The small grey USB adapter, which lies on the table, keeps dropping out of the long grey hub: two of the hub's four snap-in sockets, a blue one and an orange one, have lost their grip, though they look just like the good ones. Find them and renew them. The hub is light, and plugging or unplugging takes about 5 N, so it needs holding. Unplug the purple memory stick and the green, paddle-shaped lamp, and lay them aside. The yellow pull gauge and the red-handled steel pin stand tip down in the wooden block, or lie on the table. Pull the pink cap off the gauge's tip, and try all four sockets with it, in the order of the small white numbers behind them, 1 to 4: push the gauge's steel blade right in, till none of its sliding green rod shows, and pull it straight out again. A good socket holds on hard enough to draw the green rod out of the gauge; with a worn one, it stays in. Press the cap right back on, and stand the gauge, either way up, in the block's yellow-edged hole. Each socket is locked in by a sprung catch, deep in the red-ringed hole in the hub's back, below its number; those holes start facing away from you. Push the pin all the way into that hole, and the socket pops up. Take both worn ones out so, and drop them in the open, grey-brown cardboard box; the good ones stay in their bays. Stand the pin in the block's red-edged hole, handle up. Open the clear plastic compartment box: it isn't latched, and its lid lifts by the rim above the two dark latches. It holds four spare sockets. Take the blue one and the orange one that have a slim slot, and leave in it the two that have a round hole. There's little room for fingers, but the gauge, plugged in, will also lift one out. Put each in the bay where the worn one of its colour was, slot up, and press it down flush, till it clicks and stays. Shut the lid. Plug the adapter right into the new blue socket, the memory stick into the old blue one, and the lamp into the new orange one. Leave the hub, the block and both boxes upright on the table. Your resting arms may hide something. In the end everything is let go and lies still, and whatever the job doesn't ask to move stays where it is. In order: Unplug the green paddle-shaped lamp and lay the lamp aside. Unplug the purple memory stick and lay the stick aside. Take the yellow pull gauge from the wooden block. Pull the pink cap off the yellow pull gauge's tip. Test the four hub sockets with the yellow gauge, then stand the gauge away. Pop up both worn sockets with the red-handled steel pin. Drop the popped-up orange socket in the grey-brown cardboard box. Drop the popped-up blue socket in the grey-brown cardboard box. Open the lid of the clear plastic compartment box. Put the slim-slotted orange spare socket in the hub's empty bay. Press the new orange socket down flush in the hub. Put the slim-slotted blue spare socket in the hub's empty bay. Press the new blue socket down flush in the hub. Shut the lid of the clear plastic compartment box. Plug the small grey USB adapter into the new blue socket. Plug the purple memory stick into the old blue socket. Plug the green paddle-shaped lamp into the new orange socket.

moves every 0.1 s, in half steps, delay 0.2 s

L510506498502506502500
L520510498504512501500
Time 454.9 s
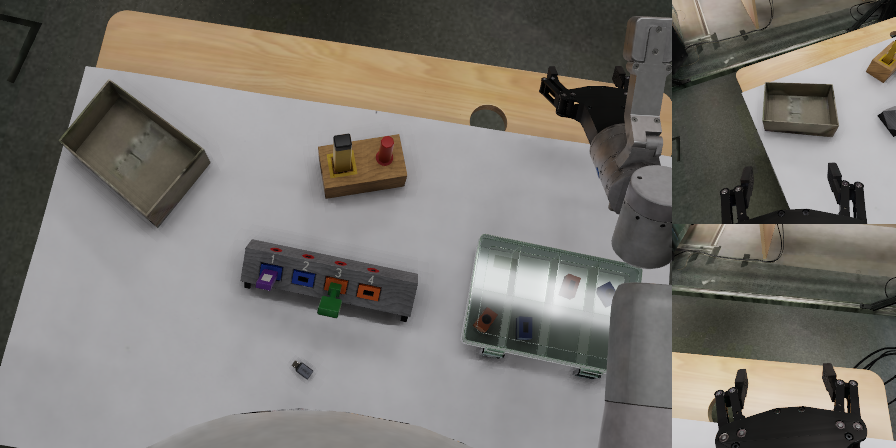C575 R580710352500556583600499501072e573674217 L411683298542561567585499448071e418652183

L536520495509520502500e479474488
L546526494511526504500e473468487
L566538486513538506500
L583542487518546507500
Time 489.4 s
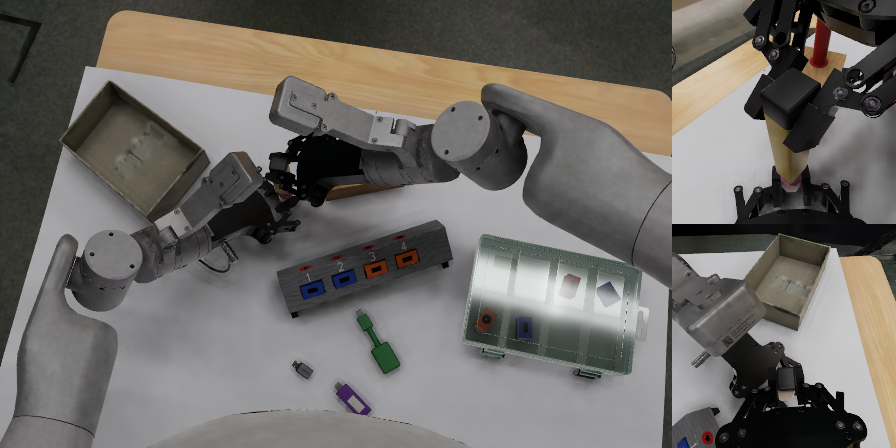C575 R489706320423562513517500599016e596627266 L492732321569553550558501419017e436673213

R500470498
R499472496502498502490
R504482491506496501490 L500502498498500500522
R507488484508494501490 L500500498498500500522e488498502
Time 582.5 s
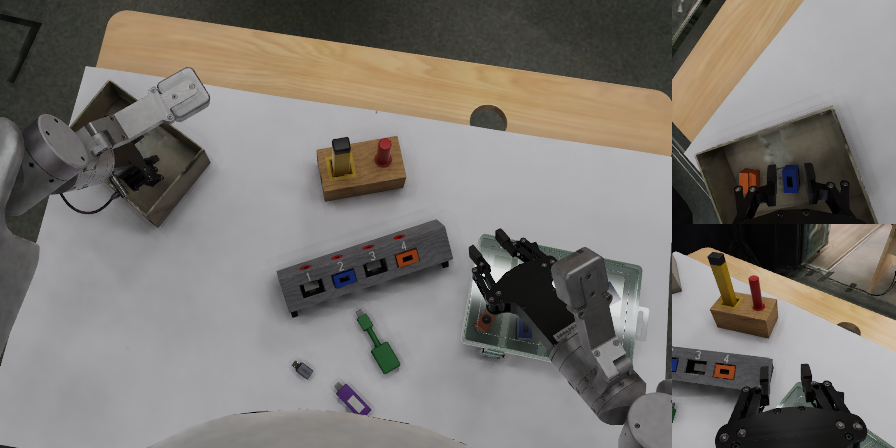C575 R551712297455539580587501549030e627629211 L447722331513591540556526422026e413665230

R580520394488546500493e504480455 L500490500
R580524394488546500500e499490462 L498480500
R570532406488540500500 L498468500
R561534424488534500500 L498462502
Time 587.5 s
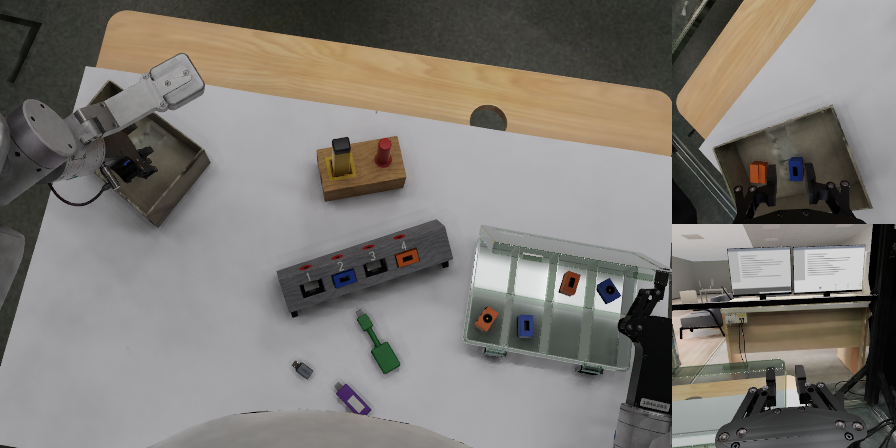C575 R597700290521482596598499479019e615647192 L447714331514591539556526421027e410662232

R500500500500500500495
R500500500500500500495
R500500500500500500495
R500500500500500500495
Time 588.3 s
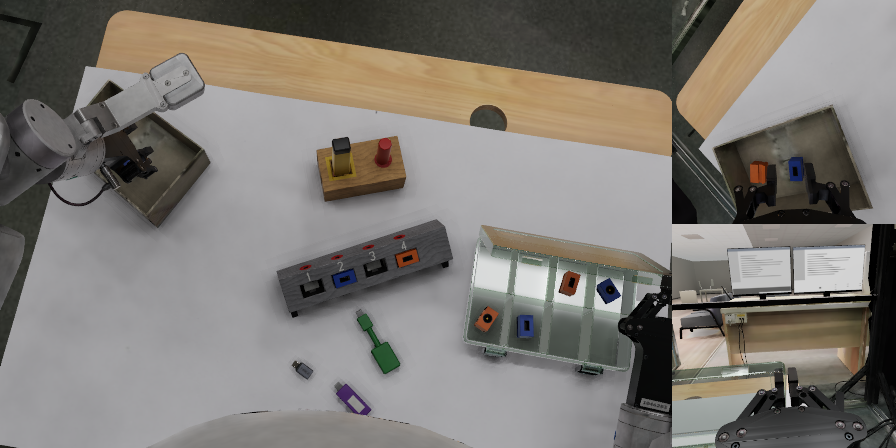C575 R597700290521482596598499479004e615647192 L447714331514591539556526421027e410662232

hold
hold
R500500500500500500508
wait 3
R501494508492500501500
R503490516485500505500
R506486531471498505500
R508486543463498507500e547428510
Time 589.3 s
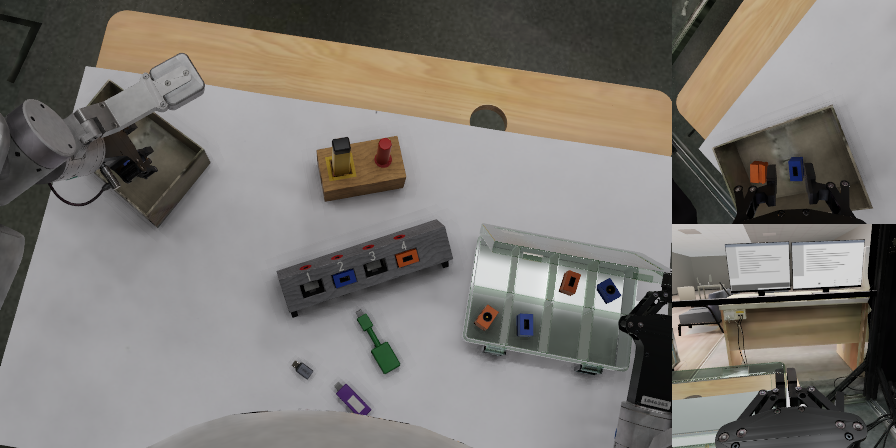C575 R598700291522486597598500478003e617645193 L447714331514591539556526421027e410662232

R509486551457498508500e545422510
R509492551453498509500
R509498551451498509500
R510502553451498509500
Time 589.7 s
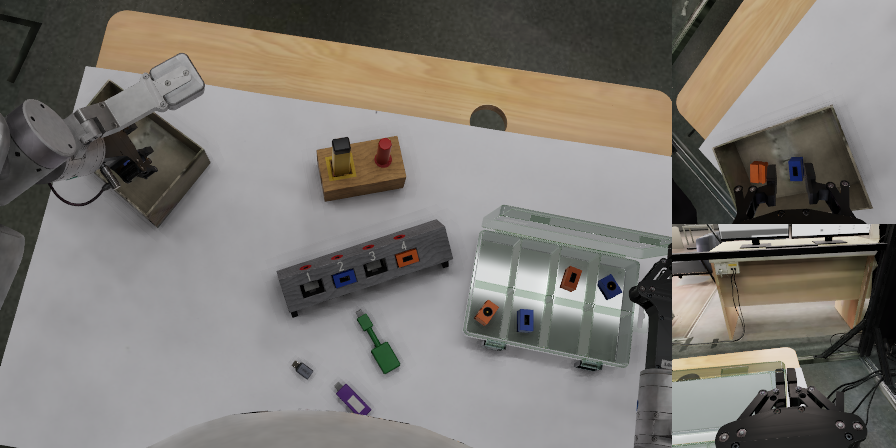C575 R599700299522516596598500478003e625632196 L447714331514591539556526421027e410662232

R510506553453498509500
R510512553453498509500
R509518551453498511500
R509520551453500511500
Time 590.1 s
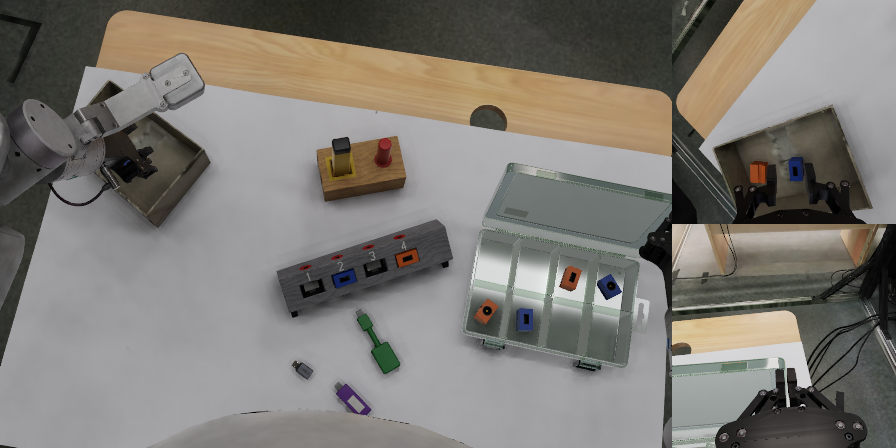C575 R601703309519552583598499479003e629623201 L447714331514591539556526421027e410662232

R509526547451500511500
R507526550453500511500
R507530548455500510500
R505532548455500510500
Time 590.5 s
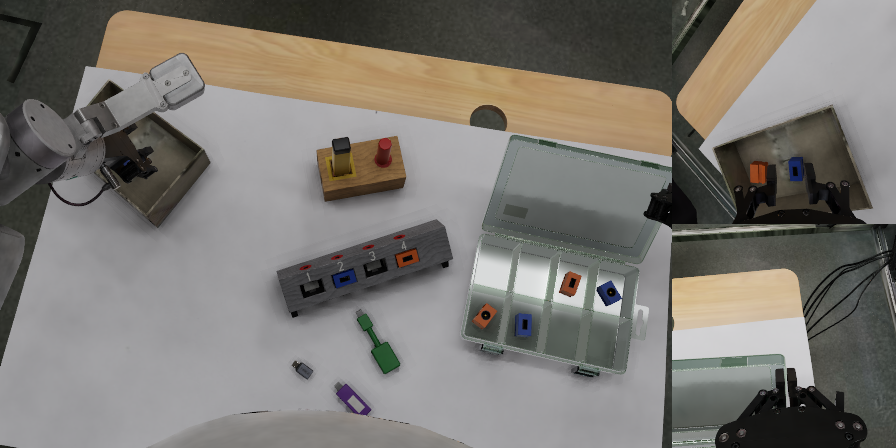C575 R603710316513581558598499480003e628628209 L447714331514591539556526421027e410662232

R504534542455502510500
R499536539453502511500
R497540529465500509500
R495542525477500506500
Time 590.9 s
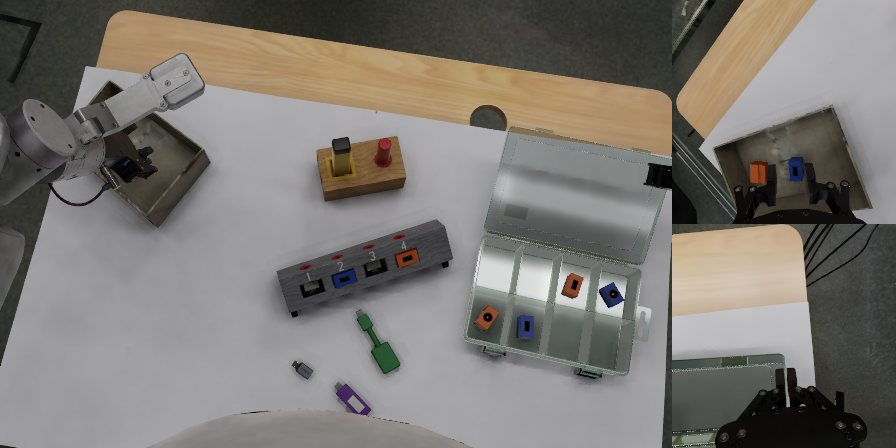C575 R605719321506597525598499480003e620638227 L447714331514591539556526421027e410662232

R496544511488500502500
R495542507e491490526
R496532501e501484516
R506516501
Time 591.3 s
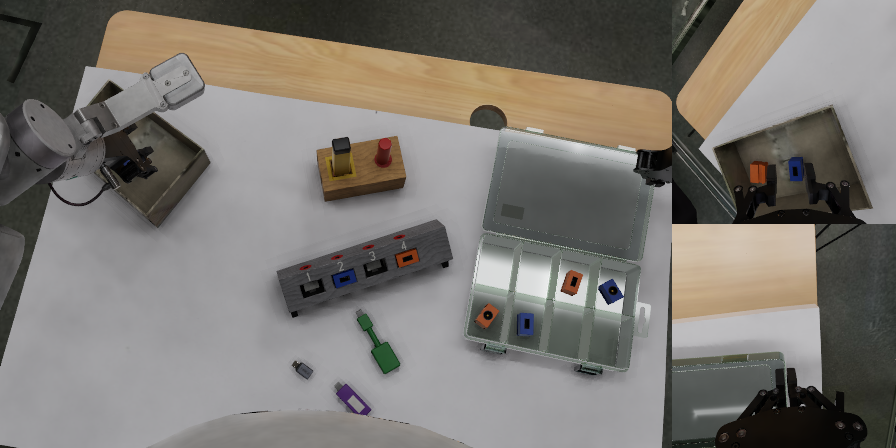C575 R604728324502599511598500480003e613641240 L447714331514591539556526421027e410662232

R507506503500500498519
R504502501500500498519
R500500500500500500514
hold
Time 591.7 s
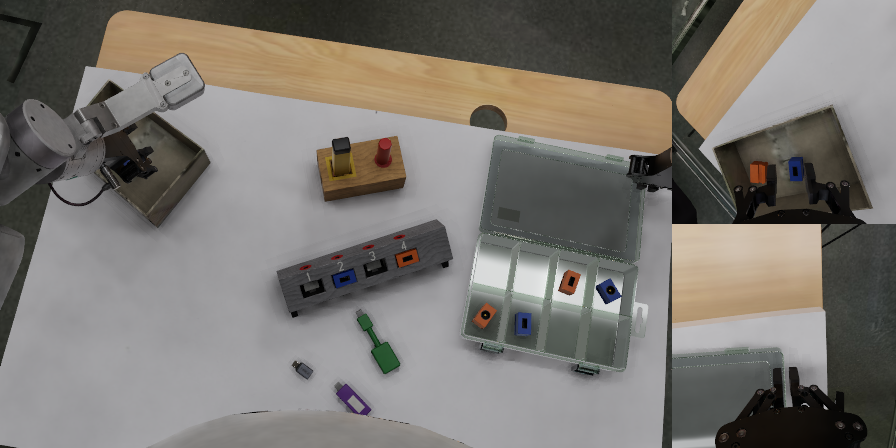C575 R605731324502599510598500480012e613639242 L447714331514591539556526421027e410662232

hold
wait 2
R500488500
R500476500
R502472500e516474499
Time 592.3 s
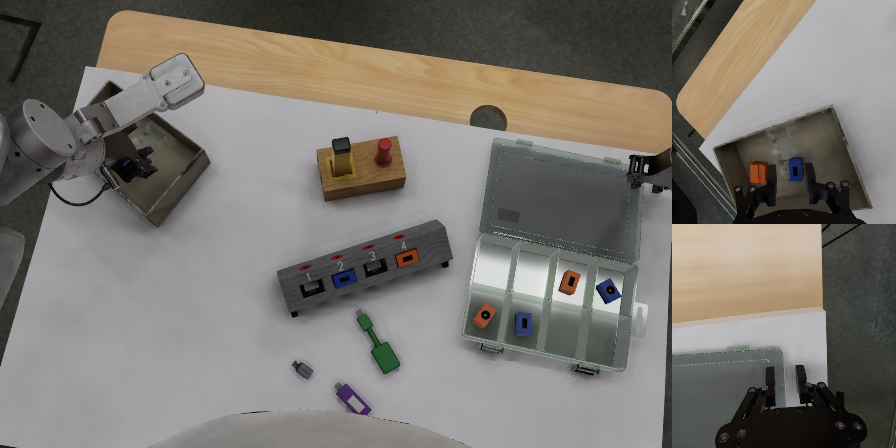C575 R604731324502599510598500480020e613639242 L447714331514591539556526421027e410662232

R502474500e518470501
R503478493
R495484487502502498500
R481490465502506498500
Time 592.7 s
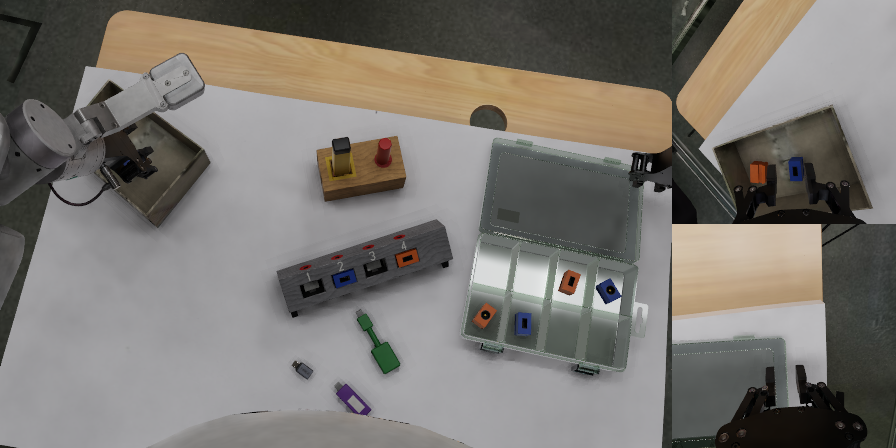C575 R604727323502599510598500479020e616635241 L447714331514591539556526421027e410662232

R472492448500510500500
R462490428500512500500
R458486418500514498500e531482446
R445484398500516498500
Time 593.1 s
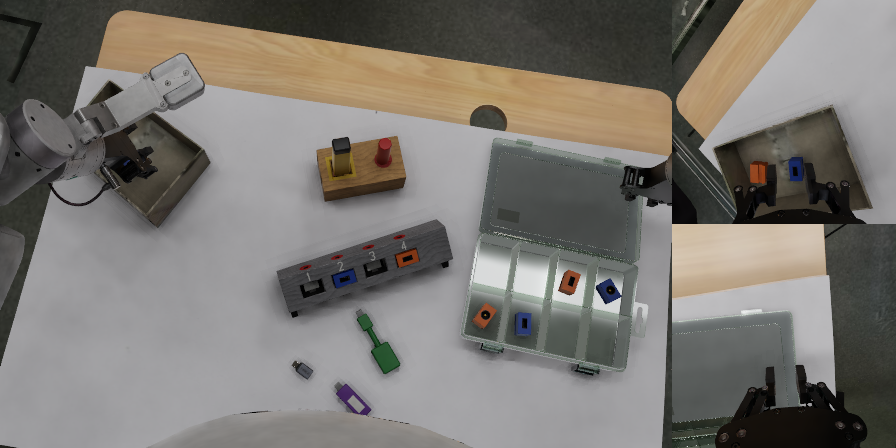C575 R599724316503599511596500474020e619634235 L447714331514591539556526421027e410662232

R438482385502518498500
R433482378500518500500
R435484380498518500500
R444486396500514498500
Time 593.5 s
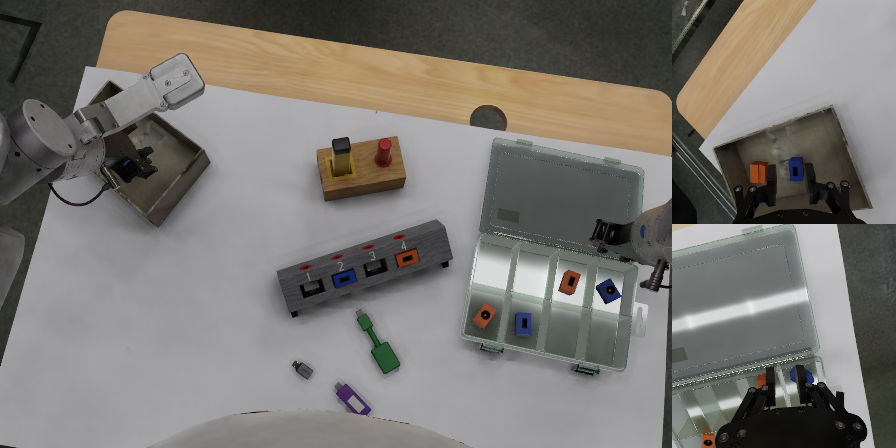C575 R587720297505599513592500461020e625630224 L447714331514591539556526421027e410662232

R451488409500512498500
R465490433500510500500
R472494448498506500500
R483496464498504498500
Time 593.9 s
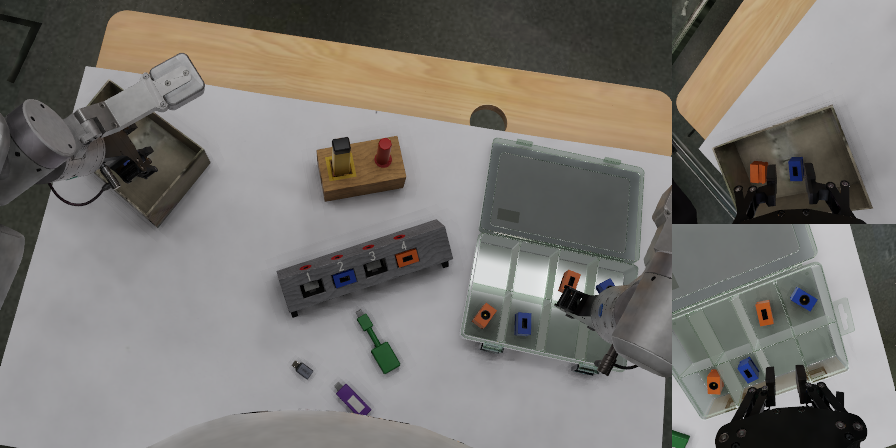C575 R576716278507599513587500451020e627628216 L447714331514591539556526421027e410662232

R485496472500504500500
R493498485
R501502492
hold
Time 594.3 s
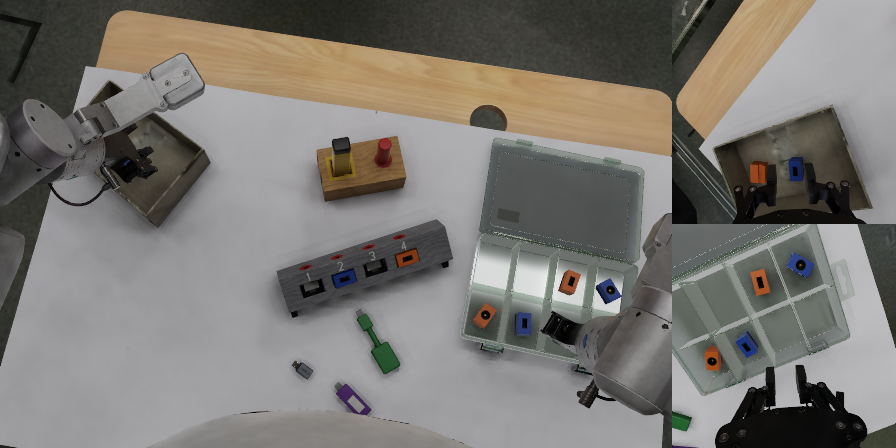C575 R572715272507599512585500447020e628628214 L447714331514591539556526421027e410662232

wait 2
R504504511498496500500
R508508521496494501500
R510512543494492503500
R513518557492490503500
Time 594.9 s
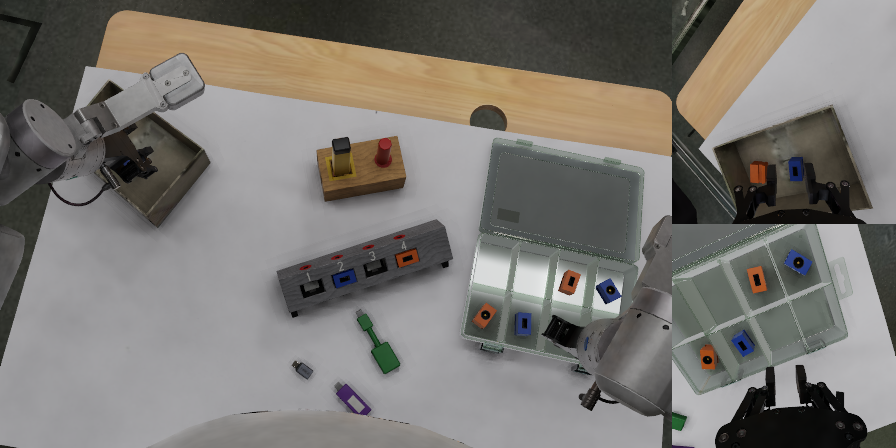C575 R573716272507599511586499449020e628628215 L447714331514591539556526421027e410662232

R517520570493488505500
R516520574491486506500
R516518566493488505500
R511514557495490505500e486504543
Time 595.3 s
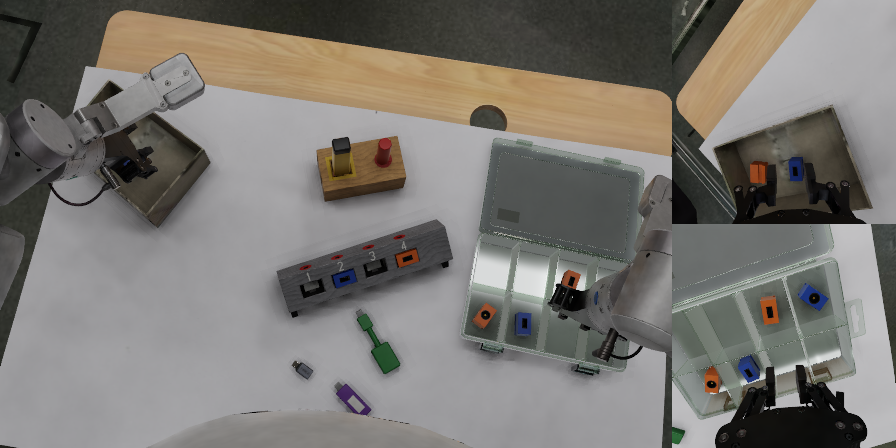C575 R576720282504600504590499457020e626631221 L447714331514591539556526421027e410662232

R507510539496494503500e492498534
R506504531498494500500
R499500516
R495498507
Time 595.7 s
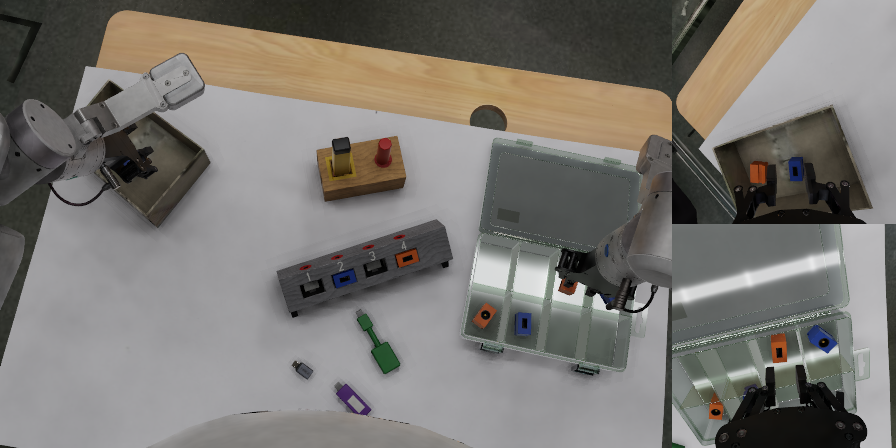C575 R579724291501600500593499463020e623633228 L447714331514591539556526421027e410662232

R496498501
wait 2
R498504500
R496506501
R498510500
R498510500
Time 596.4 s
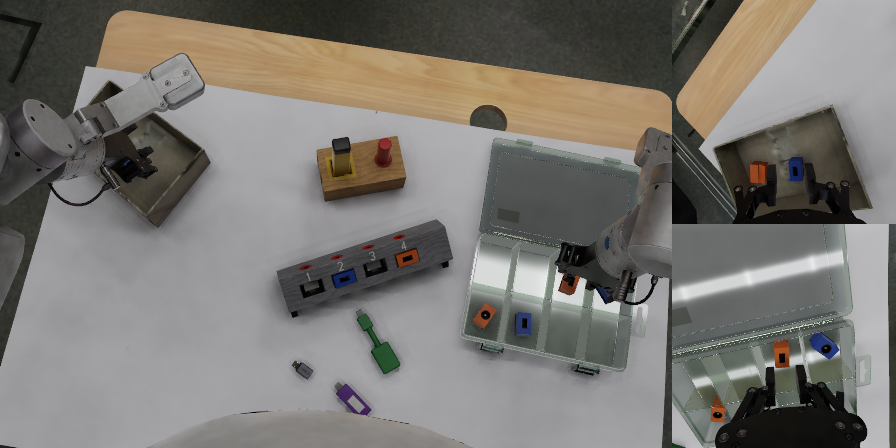C575 R579724292501600500593499464020e623633229 L447714331514591539556526421027e410662232

R498512500
R498514500
R498516498
R498516498e499496506
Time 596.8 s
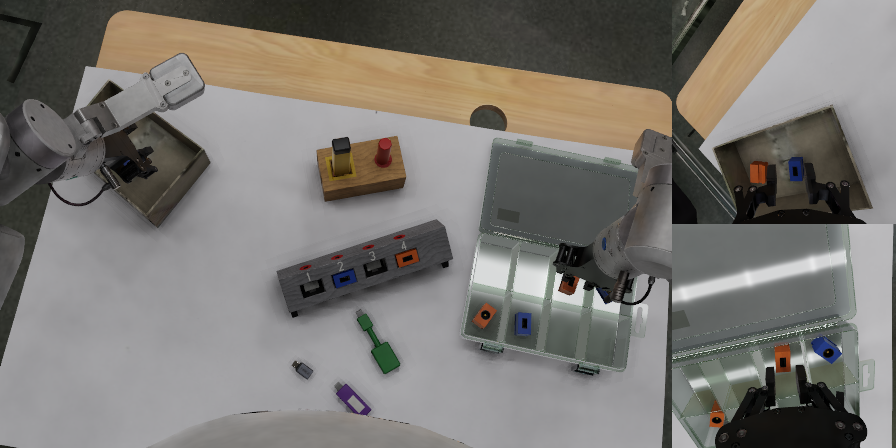C575 R579726292501600500593499464020e622633229 L447714331514591539556526421027e410662232

R498516500e499496506
R501512504
R499512504
R498516500
